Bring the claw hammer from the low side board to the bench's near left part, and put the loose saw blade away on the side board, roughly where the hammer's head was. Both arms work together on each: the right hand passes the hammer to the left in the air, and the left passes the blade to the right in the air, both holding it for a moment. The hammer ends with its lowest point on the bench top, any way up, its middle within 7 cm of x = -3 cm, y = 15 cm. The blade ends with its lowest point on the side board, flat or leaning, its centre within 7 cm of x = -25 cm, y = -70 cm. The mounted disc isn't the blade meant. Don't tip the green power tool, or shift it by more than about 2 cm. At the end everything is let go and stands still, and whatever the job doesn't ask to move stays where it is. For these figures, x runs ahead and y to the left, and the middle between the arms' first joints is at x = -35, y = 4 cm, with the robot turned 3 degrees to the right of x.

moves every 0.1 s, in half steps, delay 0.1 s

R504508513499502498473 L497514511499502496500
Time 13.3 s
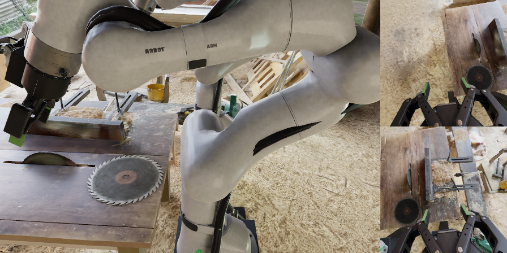C531 R434585551454589504508500600088e581540523 L419580372449586505509499600088e571540378

R505516526499504496473 L495526520498504492500
R513534559498506492475 L489558547495510483500
R515546581497508490486 L483578563495512476500
R517554597495512489500 L481594578494514473500
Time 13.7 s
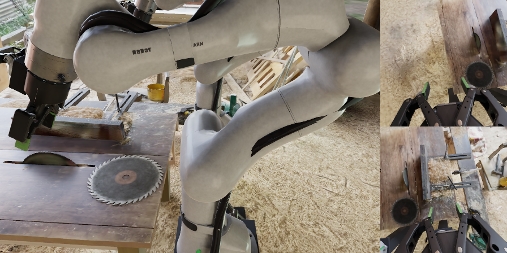C531 R437591561459591504513501599060e578537522 L418591380460592505515501599088e564535377

R517556595497512488500 L481590578495514474500
R519556594496510487500 L490588582495514476500
R521556596496510487500 L493588583493514477500
R525558593494512487500 L500586585494514479500
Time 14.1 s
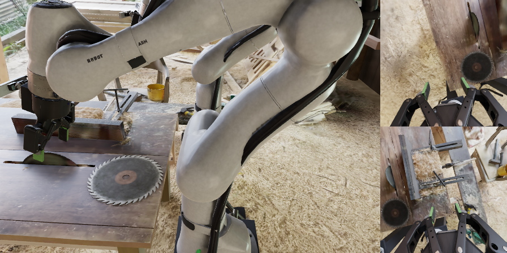C531 R442603581468595504521504598061e569529523 L417611397478597504526502596088e547523376

R526560590496512487500 L503584589494514479500
R529564587496512487500 L511580590495516483500
R529566587496512487500 L516578591494516485500
R533568580494512487500 L527572592494514487500
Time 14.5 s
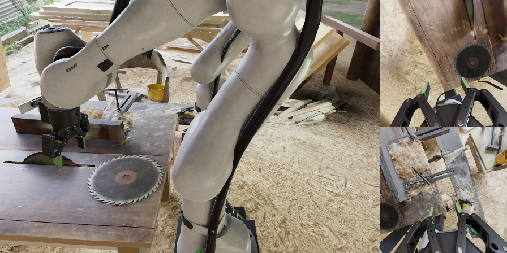C531 R448616598477597503531505595061e556521528 L419628415492600501538502592088e529516379

R537570577494512487500 L533570594495514489500
R541574571496512487500 L542564596498514492500
R545576568496512487500 L550560596498514494500
R550580557496512487500 L560552593498514499500
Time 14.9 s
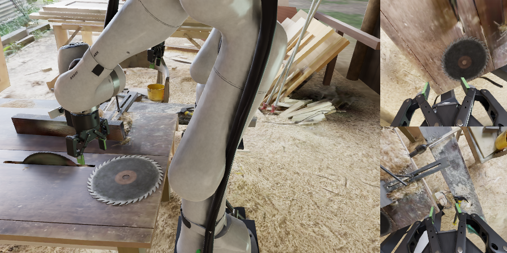C531 R458632613488599501541505591061e541516535 L429642434499600498549502587088e517514384

R554582549494512487500 L564548594498514501500
R559584533494512487500 L566546591499514502500
R562586526494512487500 L565546589497514503500
R565584515496512487500 L563550588497512503500
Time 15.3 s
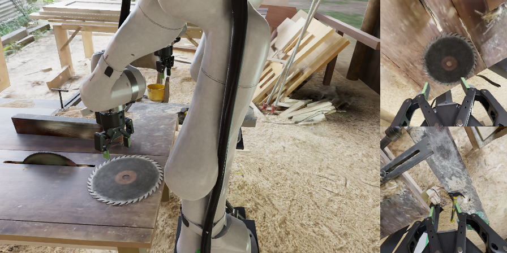C531 R471649620498600497550504587061e525515543 L443651453497600496558504581088e510514390

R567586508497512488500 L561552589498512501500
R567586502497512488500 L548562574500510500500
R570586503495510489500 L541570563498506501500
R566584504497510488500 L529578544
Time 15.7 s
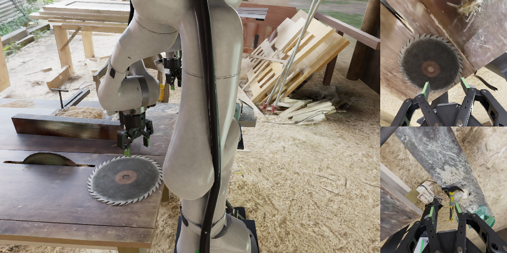C531 R485667620507600493557502582061e509517550 L455664468497600495564506577088e497517398

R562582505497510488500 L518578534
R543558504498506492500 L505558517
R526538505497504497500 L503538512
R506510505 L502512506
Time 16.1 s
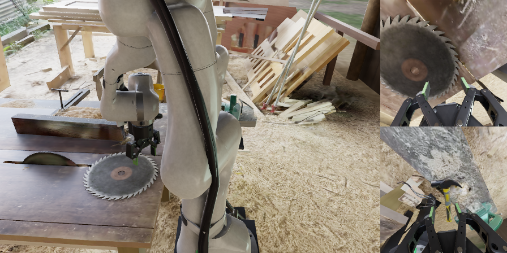C531 R495679621513599490562500579061e495522557 L457676473497600495564506577088e484522405

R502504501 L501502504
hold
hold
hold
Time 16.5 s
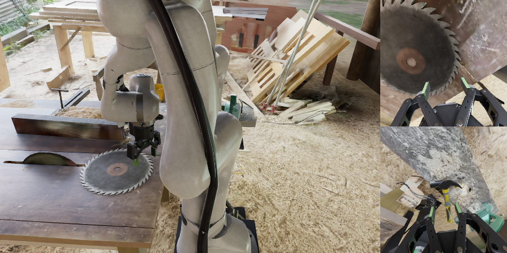C531 R496680621512599490562500578061e494523558 L458676473496600495564506577088e483523407

hold
R501516502 L484502517500492500500
R502530506 L468504532500484500500
R503542510502498499500 L458506541500482500500
R501540510502496499500 L462508540500482500500
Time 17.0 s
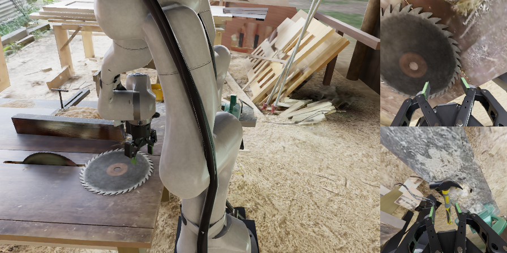C531 R496685622513599490562500579061e491526561 L452677478497600495557506582088e480525408

R500536508 L464504540500482500500
R502536508 L464504540498482501500
R503536510500498500500 L464506540498482501500
R500536506 L463506538500482500500
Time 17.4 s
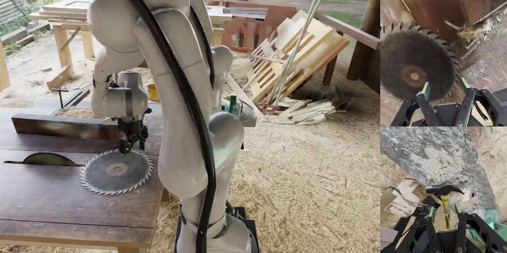C531 R497692623513599490560500580061e486531567 L444678486497600495545506589088e475529412

R497522505 L479504523500488500500
R499520504 L492512509
R499524504 L501520504
R501532504 L499518504
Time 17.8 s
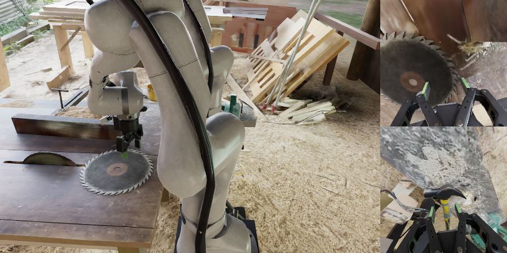C531 R496697623513599490560500580061e484535571 L442680489498600494541506591088e472531415

R502532501 L497512503
R499520502
R499514502 L500502500
R499514504
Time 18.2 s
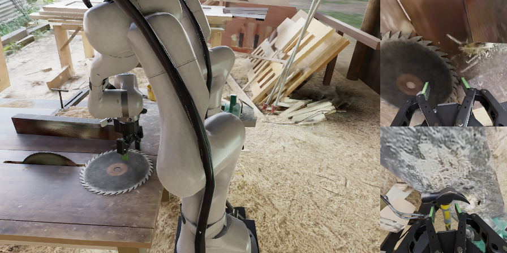C531 R497702623513599490560500580061e483539575 L441681489498600494540506591088e471533416

R501514502 L500504500
R501514502 L501506502
R501514502 L501506502
R499510502 L501506502
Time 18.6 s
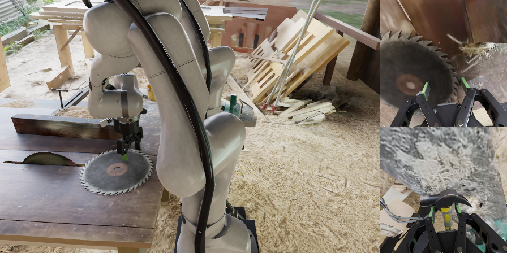C531 R497705623513599490560500580061e483540577 L441682489498600494541506591088e471533416

R501506502 L501506502
L501506502
L500506500
L500506500
L500506500
L500506500
L500506500
L500506500
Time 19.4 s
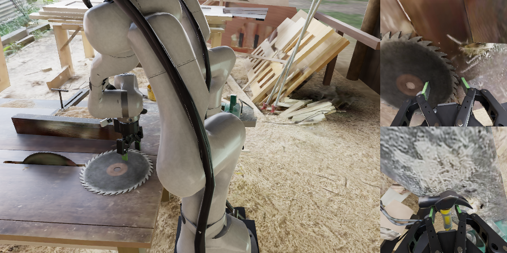C531 R497706624513599490560500580061e483541577 L441682489497600495541506591088e471533416

L500506500
L500506500
L500506500
L500506500
L500506500
R500498500500498500460 L500502500
R498498501500498500460 L500498500
R500498500500500500460 L498498494
R500498500500500500460 L497498490
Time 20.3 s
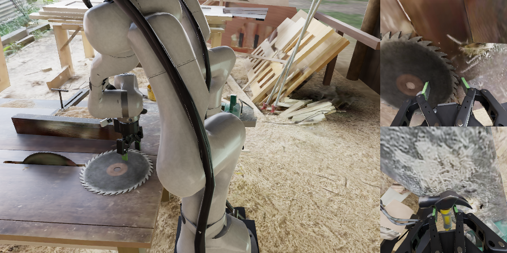C531 R496705624513599491560500580039e483541577 L441682489497600495541506591088e471533416

R500498500500500500461 L494498485
R500498500500500500461 L493498481
R500486500500500500461 L490498474
R500474500 L491498469
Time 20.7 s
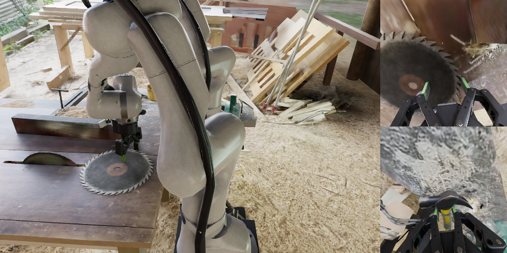C531 R497705624513599491560500580039e483540576 L440682487497600495540506591088e471532415

R498456501 L486498460
R496446501 L483498455
R496444501 L483498455
R496446501 L485498456
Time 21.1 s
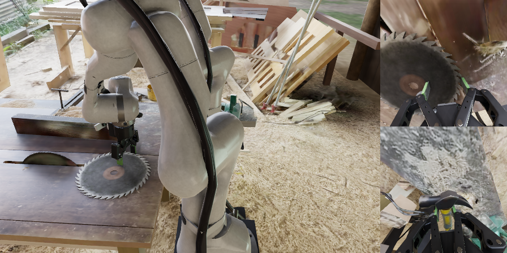C531 R496696624513599491560500580039e485534570 L437682480497600495540506591088e471531412

R495448504 L485498456
R495448506 L485496454
R494446508 L483498455
R494446508 L485498456
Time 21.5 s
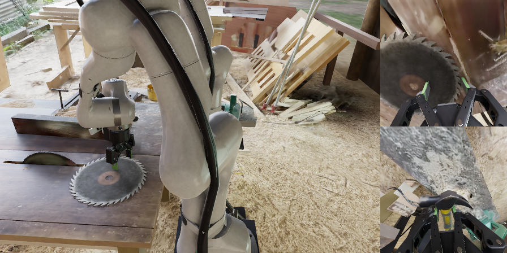C531 R495686625513599491560500580039e489528563 L434682473497600495540506591088e471529409

R494446508 L486498458
R494448508 L485496456
R490448507499502498490 L483496455
R486448508497504497490 L483498457
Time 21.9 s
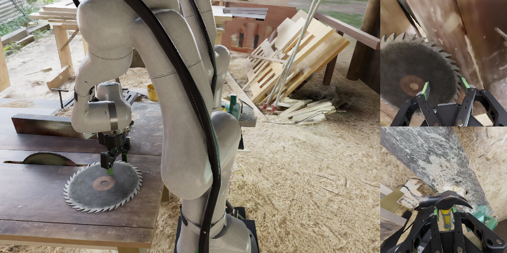C531 R493676626513599491560500580039e495523557 L431682466497600495540506591088e471528406

R481448506496504495490 L484498459
R479450508496506493490 L486496458
R476452505495508491490 L485496456
R474452503493508491490 L485496456
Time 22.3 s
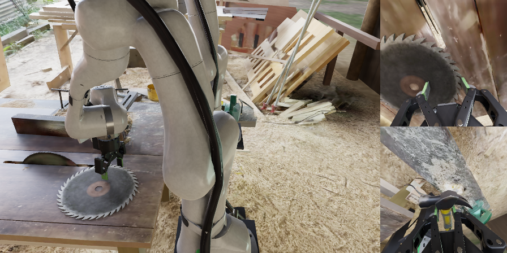C531 R489666626517598487564499577039e500520553 L428682459497600495540506591088e471527403

R470452504493508491490 L484498459
R472454504495510489490 L486498458
R470456503494510487490 L486496458
R467456501492510488490 L485496456
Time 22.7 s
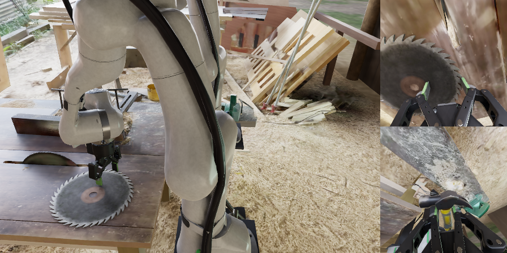C531 R483658626523596482569498573039e500519552 L424682452497600495540506591088e471526401

R465456502492512488490 L485498456
R465458502492512488490 L484498459
R463460500492512488490 L486496458
R463460500490512488490 L485496456
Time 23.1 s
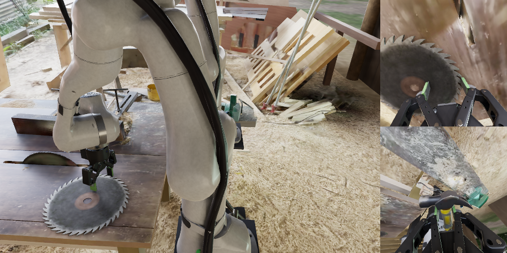C531 R477650626529592475574495567039e496520552 L421682445497600495540506591088e471525398

R463458502490512488490 L485496456
R463456500492512488490 L484496459
R462458498493512490490 L485496461
R500500500500500500490 L500500500
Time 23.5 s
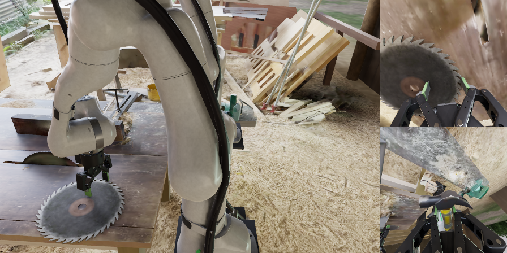C531 R470643625534588468579492560039e491522552 L419682440497600495541506591088e471525396

R500500500500500500490 L500500500
R505502496 L512498519
R487480499 L509498518
R490490503 L509498518
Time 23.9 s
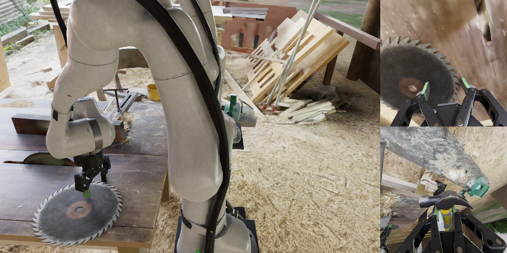C531 R469643626534589468579492561039e491523553 L419682438497600495540506591088e471525396

L510498522
L504498507
R495494504 L496498495
R496496501 L499486496
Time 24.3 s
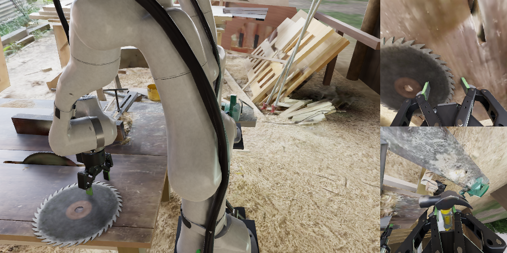C531 R470643626534589468579492560039e491523552 L420682441497600495540506591088e472525397

L504474499
L515476496500510500500
L525486493499516498500
L525498493499514498500
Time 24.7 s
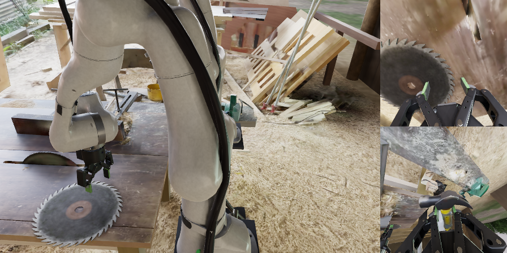C531 R470643625534588468579492560039e490523553 L422679441497600494546506589088e474523396

L515496496500510500500
L511494495501506502500
L511498495500506500500
L511502495500508500500
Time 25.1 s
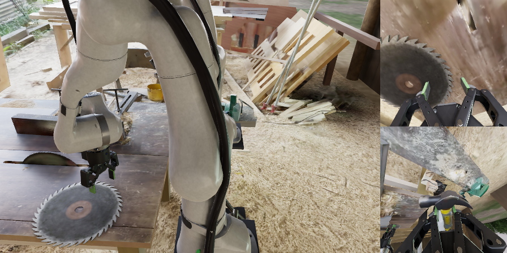C531 R470643625534588468579492560039e490523553 L425679440497600495551506586088e475522395

L511506495500508500500
L510506497
L503502497
hold
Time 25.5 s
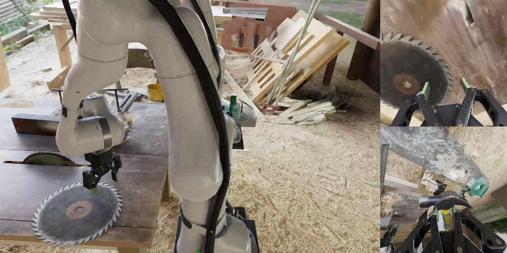C531 R470643625534588468579492560039e490523553 L427680440497600495554506584088e475522395

hold
hold
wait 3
R494492500499502498490 L501504498
R487484499496504495490 L499508496
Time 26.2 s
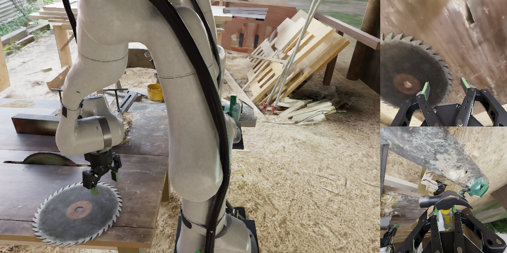C531 R469642625534588467580492560039e490523553 L427680439497600495554506584088e475522395

R481480499496506493490 L496508493
R481482499496506495490 L493506491
R485484498496506495490 L491502490
R487480499496506495490 L490502488
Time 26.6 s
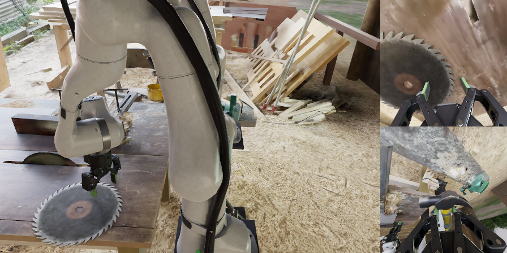C531 R466638625536586464582490557039e487525553 L426681438497600495554506584088e475523395

R484482501496506493490 L486502481
R482484501496506495490 L483502476
R485482498494506495490 L481500470
R485480500496506495490 L481500470
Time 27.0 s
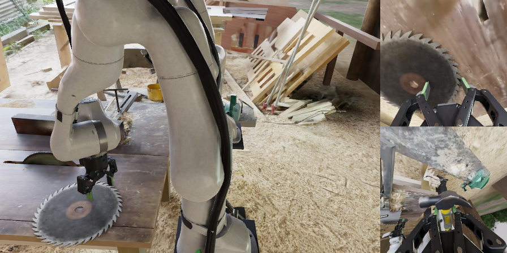C531 R462635625538583460583489554039e483527555 L423681433497600495554506584088e474523393

R485480500496506493490 L483500470
R482484501496506493490 L483500470
R485484500496506495490 L483500471
R490486501497504497490 L485500477
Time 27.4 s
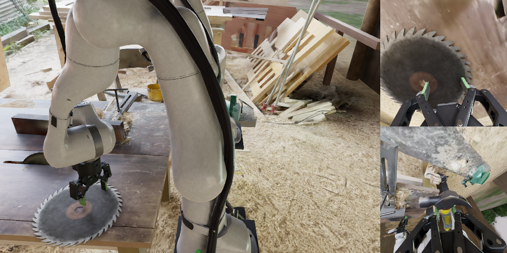C531 R459631625540581456585486551039e481529556 L419681427497600494554506584088e473523391

R492486500497504497490 L489500482
R496494499 L493500491
R496496501 L493500491
R496496499499502498490 L493500491
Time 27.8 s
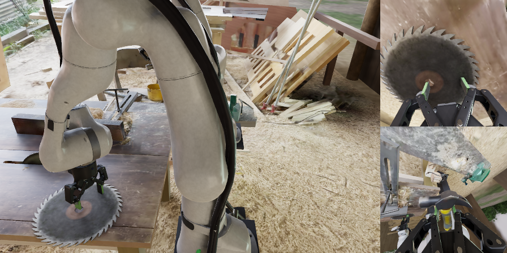C531 R458629624540579454586486550039e479530557 L417681424497600495554506584088e473523390

R494492500 L490500488
R494492500497504497490 L490500486
R496494501 L490502488
R498496501 L494502493
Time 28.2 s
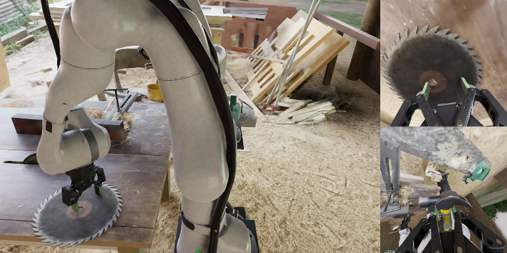C531 R457628624540578452586485548039e478531557 L416681421497600495554506584088e473523389

hold
hold
hold
hold
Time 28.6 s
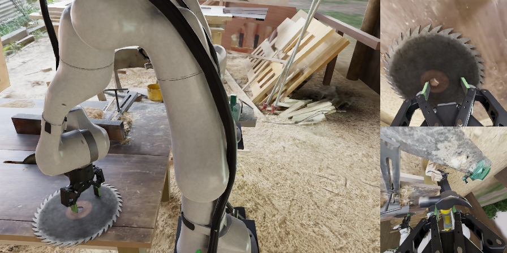C531 R456628624540578452586485549039e478532558 L416681421497600495554506584088e472523389

hold
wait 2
L504488505
L508474512
L521476529
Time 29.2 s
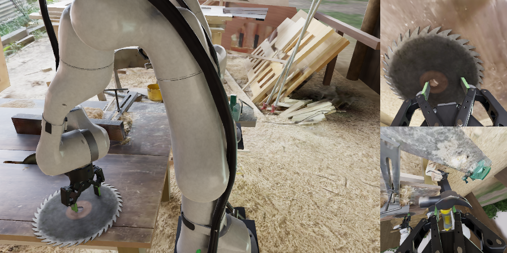C531 R456627624540578452586485548039e478531558 L416679423497600496554505584088e473522390

L532490539498502501500
L526504532
L515502525
L511500518
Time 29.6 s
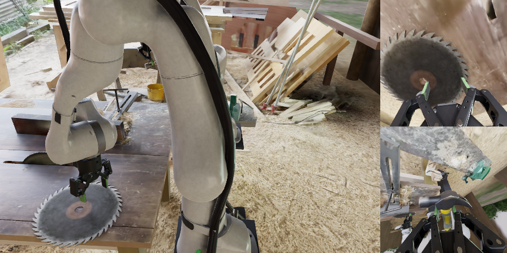C531 R456627624540578452586485548039e478531558 L420678429497600495554506584088e476521391

L517500524
L515500523
L507500510
L506502507
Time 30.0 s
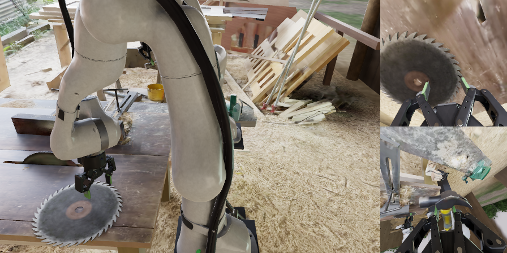C531 R456627624540578452586485548039e478531558 L423678434497600495555506584088e477521393

L507506509
L508508512
L505508511
L505506509
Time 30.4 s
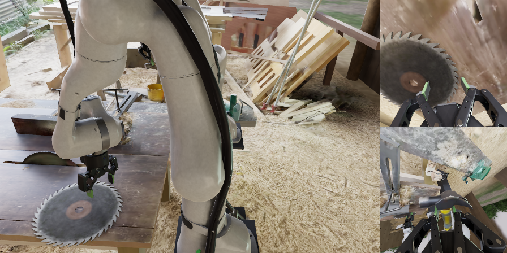C531 R456627624540578452586485548039e478531558 L425679436497600495555506584088e476522394

L504504505
hold
hold
hold
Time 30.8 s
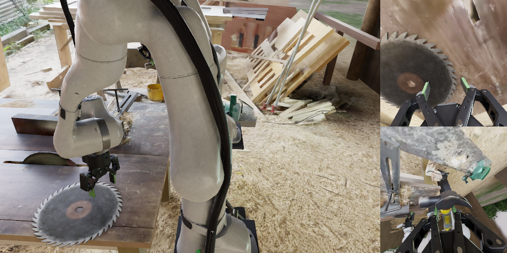C531 R456627624540578452586485548039e478531558 L425680437497600495554506584088e476522394

hold
hold
L499504498
L497510497
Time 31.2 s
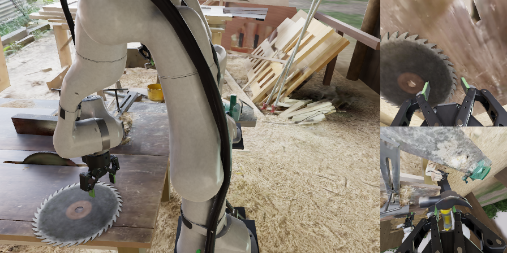C531 R456627624540578452586485548039e478531558 L425680436497600495554506584088e475522394

L494508493
L493504490
L492498488
L492498486
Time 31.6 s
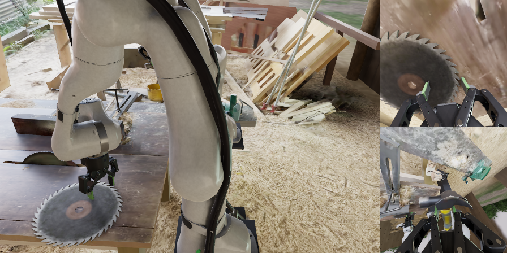C531 R456627624540578452586485548039e478531558 L424681435497600495554506584088e474523394

L488498479
L483498471
L481498464
L479498464
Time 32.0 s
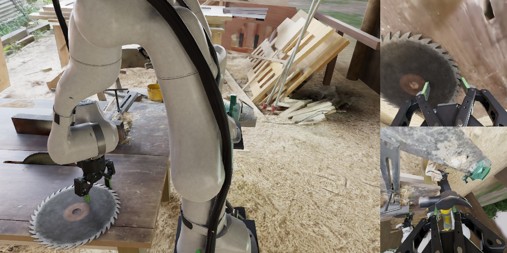C531 R456627624540578452586485548039e478531558 L421681431497600495554506584088e473523393

L484498467
L485498471
L487498477
L494498485
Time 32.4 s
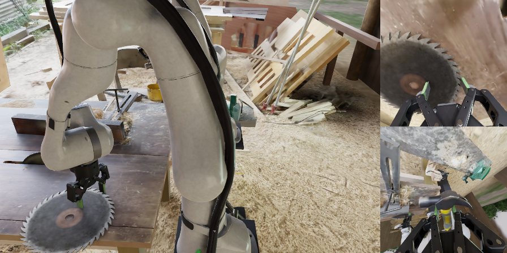C531 R456627624540578452586485548039e478531558 L418681425497600495554506584088e473523391

L495498489
L494498485
L491498482
L488498481
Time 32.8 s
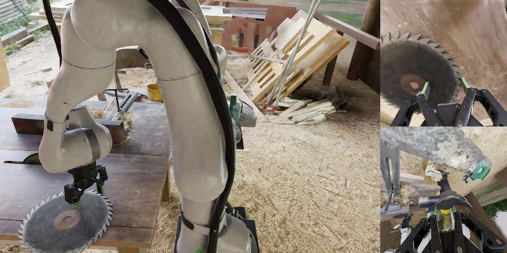C531 R456627624540578452586485548039e478531558 L416681423497600495554506584088e472523390

L491498484
L495500489
L498500492
hold
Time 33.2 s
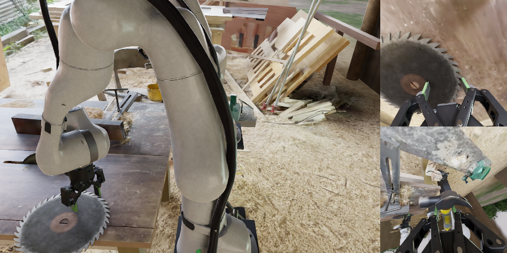C531 R456627624540578452586485548039e478531558 L416681422497600495554506584088e472523389

hold
hold
hold
hold
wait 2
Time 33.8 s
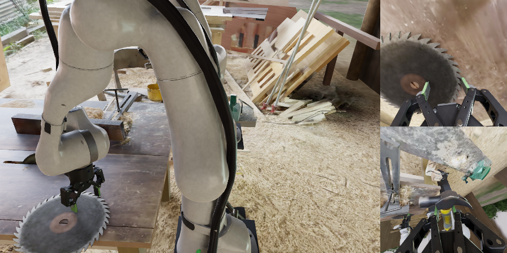C531 R456627624540578452586485548039e478531558 L415681421497600495554506584088e473523389

hold
R490496486499504496490 L502486501
R482490472496506493490 L503474503
R456478436490514486490 L505440503
R440470415486520481490 L508418506
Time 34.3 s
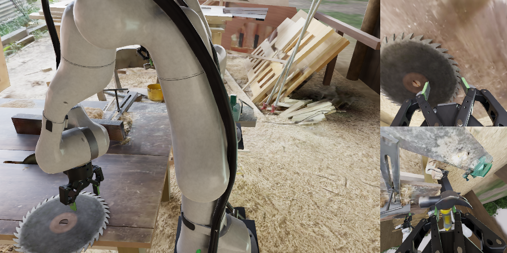C531 R453625618542575448588482544039e477532557 L415676422497600495554506584088e479520389

R429466400485522477490 L509402502
R428466402485524475490 L509402502
R431466399485524477490 L507406502
R433468398483526478490 L503408503504500499500
